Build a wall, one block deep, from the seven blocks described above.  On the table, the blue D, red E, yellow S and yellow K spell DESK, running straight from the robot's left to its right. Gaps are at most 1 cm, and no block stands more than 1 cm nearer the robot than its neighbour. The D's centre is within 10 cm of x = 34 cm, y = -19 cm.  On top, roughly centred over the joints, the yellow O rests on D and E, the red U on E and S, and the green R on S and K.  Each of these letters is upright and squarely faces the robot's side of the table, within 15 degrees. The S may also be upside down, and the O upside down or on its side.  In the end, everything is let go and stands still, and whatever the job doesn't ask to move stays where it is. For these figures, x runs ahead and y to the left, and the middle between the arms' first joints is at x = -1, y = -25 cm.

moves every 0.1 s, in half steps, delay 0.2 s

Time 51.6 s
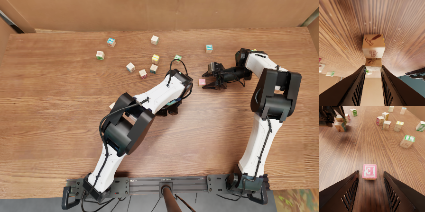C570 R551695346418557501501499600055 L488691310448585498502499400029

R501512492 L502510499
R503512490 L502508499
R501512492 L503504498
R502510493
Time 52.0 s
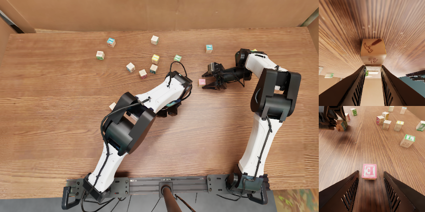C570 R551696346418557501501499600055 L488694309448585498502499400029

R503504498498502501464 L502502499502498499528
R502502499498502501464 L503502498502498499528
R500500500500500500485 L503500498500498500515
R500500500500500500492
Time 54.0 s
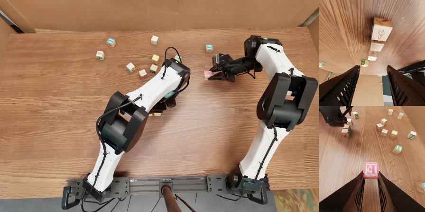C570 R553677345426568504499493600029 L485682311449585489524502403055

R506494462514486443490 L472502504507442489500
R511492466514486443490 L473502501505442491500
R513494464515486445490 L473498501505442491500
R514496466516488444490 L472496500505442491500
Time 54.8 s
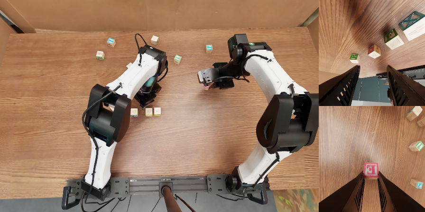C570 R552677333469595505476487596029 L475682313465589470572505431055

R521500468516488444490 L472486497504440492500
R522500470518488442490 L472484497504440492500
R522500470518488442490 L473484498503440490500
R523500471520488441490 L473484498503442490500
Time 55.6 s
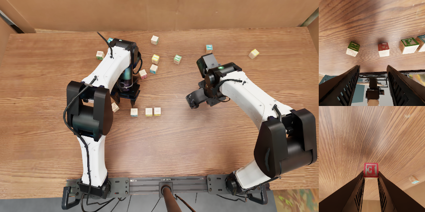C570 R553682321519597516455494589029 L465682313490590457598502481055

R522502485521490450490 L474484500499442493500
R521514491520492458490 L476482501499442493500
R519524498515496470490 L476478501499442493500
R518534496508498478490 L476476501499442493500
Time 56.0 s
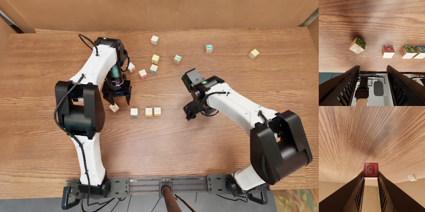C570 R554685316540588524448500586029 L460682313503589455600501509055

R514526499505500483490 L476476501498442494500
R510514497503498488490 L476476501498442494500
R506502498503498490490 L476478501498442494500
R504500499503496490490 L476482501498442494500
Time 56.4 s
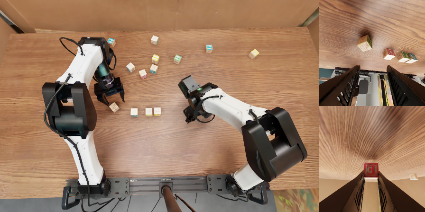C570 R556689316546584528448499586029 L455681314517588456593500536055

R506500498501496492490 L481498502498452494500
R505500496501496492490 L490512503501464494500
R504500499501498492490 L494516499501472494500
L499508498501482494500
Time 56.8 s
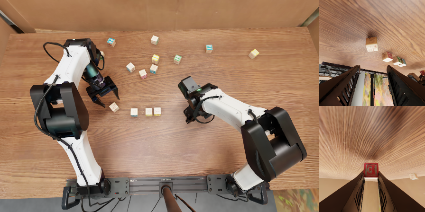C570 R556689316547583529448500586029 L451681315528587460581501559055

L497504500502486496500
L498506501502490496500
L499510498500492497500
L498512497499494496500
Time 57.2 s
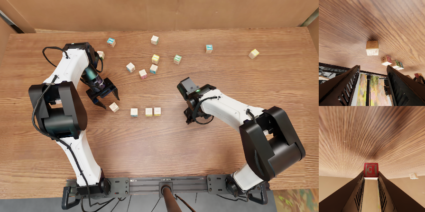C570 R557689316549582530447501585029 L450684315531587461577501564055

L498514497499494496500
L498518497499494496500
L496516495499494496500
L498512494496496495500
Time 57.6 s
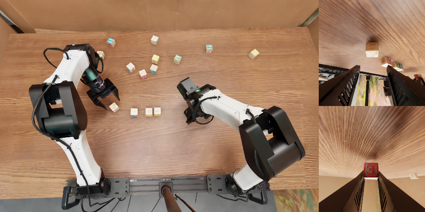C570 R557690316550582530447501585029 L450686315531587462576501565055

L496508495496496495500
L498506497499496496500
L498506497499496496500
L496506495496496495500
L498506497498496497500
L499506498
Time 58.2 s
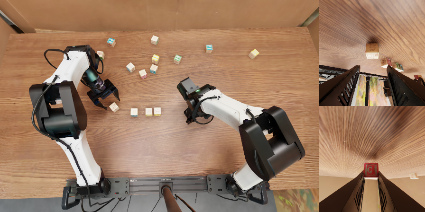C570 R557690316550582530447501585029 L450687315532587462576500566055

L500506497
L502506499
L500504497
L500504500
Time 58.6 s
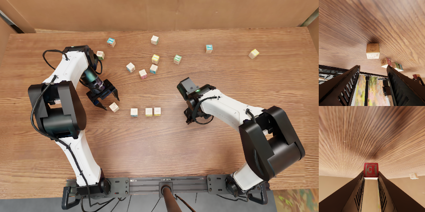C570 R557690316550582530447501585029 L450687314533586462575500567055

hold
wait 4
R496512501500498503490 L498514501
R494522502499498506490 L498528504502498499500
R496530498 L499538498
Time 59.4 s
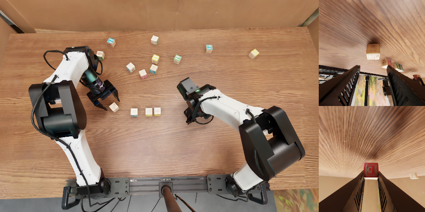C570 R557690316550582530447501585029 L450688314534586462575500567055

R501534492 L498538494
R506532485494498499490 L501530494
R509528483493498498490 L502524496
R509520483493498498528 L502518496
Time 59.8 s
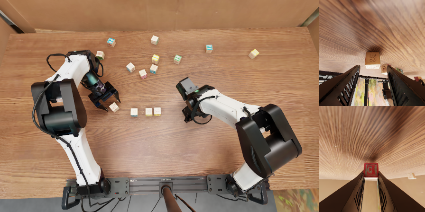C570 R555692318547582532447497585029 L450694315534587463574499567055

R506514485494498499528 L502512496
R507512487494498499516 L502506496
R506514485494498499500 L500504497
R506512485494498499500
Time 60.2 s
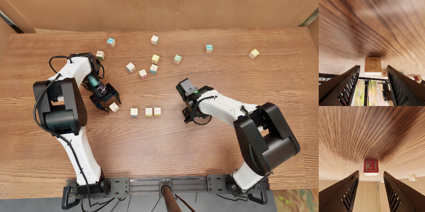C570 R555694318548582532447498585055 L450696315534586463574499567055

R506510488
R500476500498498501500 L500502497498500501464
R496444508502500503500 L500500497500500500464
R491414520508500504500 L500500497500500500484
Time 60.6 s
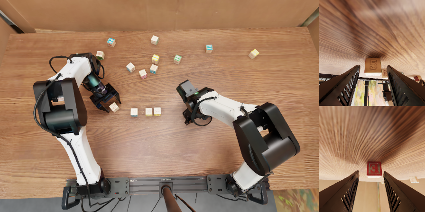C570 R556695316548583530447499585055 L450697315534586463574499567046

R482412535516500508500 L500500497500500500491
R482432535517500509500 L500500497498500501491
R491460520512500506500 L500500497498500501491
R496472514508500504500
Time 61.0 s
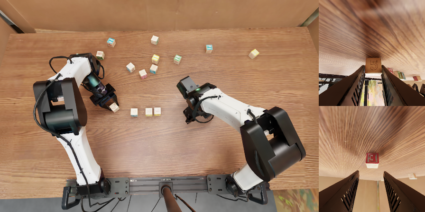C570 R556688317548583530447500585055 L450697315535586463574499568030

R496472514508500504500
R494464512507504505500 L499472506501500502490
R494458512508508507500 L499442511506500501490
R494454515510510510500 L498414520510500503490
R494462515510510510500 L496418534518500504490
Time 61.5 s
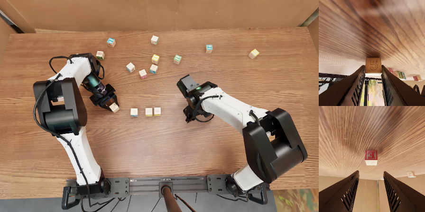C570 R555686317548583529447500585055 L450696313535585461574501568030

R493468511511522514500 L496432537521500504490
R495472509512536518500 L497450528517500502490
R497476510513546523500 L499462521512500503490
R499482511513552526500 L498464520512500503490
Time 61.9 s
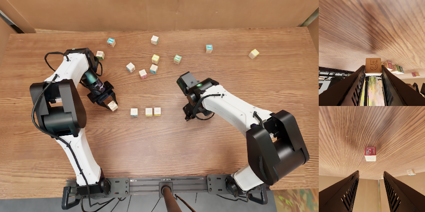C570 R555682317547584528451499587055 L450690314535586462574500568030

R499492508511556527500 L501442520514504502490
R498498507510556525500 L503422520517506499490
R497504502508556527500 L511426520528514496490
R497504502507556525500 L518440516537524491490
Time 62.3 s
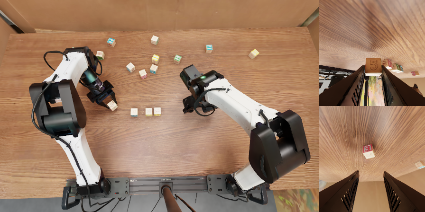C570 R555679317543588521472491596055 L450687314535585461574501568030

R497502502507558525500 L527458509541534488490
R497502505507558525500 L538472500539540485490
R495502504507558525500 L543478494536542481490
R495502504507556525500 L542480495538544480490
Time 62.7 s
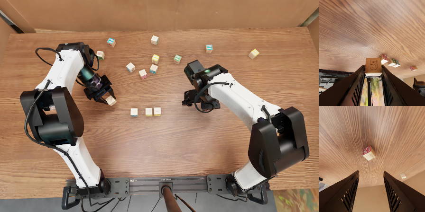C570 R555679317538592512498487599055 L451680317534590473579489560030

R495502504506556526500 L542480495539544482490
R495502504506556526500 L542478495541546480490
R495500504506558526500 L543478494541546480490
R494498502506558526500 L543480494541546480490
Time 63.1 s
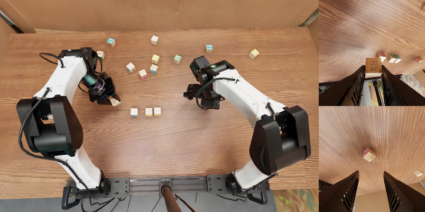C570 R556680316530595506525486596055 L456680316536592483587474541030

R492494503506558526500 L545480495541546480490
R492492503506556526500 L546480494539546482490
R492488506508556527500 L545480492541546480490
R492484506508556527500 L545482492541546480490
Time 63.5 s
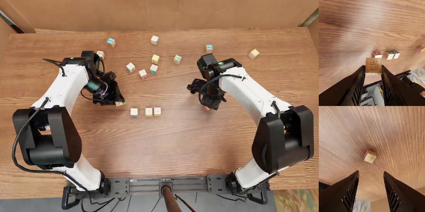C570 R556681316520598501550489586055 L461679315540591493591461517030

R494484505508556527500 L545482492541546480490
R494484505508556527500 L548482493541546480490
R495502504507548522500 L548482493541546480490
R494522499505540519500 L548480493542548482490
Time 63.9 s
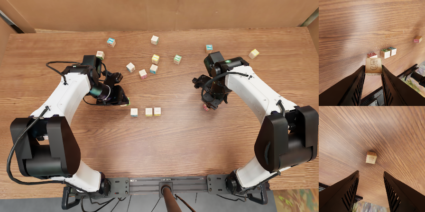C570 R556681316510600498571494570055 L465679315547589501588454492030

R497538492500528513500 L547480491544548481490
R498544491499520508500 L548480490544548481490
R499530493498514507500 L548480490542548479490
R501520492495510504500 L548480490542548479490
